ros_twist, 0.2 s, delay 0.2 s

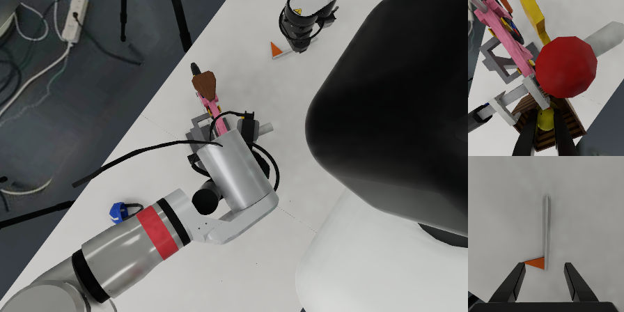R 321 -408 66, 0 0 -100, -87 49 0, 57. L 225 36 273, 14 -28 -95, -88 -47 0, 22. Camera 187 109 928, 9 -13 -99, -82 -57 0

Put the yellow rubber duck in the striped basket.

right_twist: {linear: {x: 0.000, y: 0.000, z: 0.000}, angular: {x: 0.00, y: 0.00, z: 0.00}}
right_gripper: {position: 0.023}
left_twist: {linear: {x: 0.000, y: 0.000, z: 0.000}, angular: {x: 0.00, y: 0.00, z: 0.00}}
left_gripper: {position: 0.037}
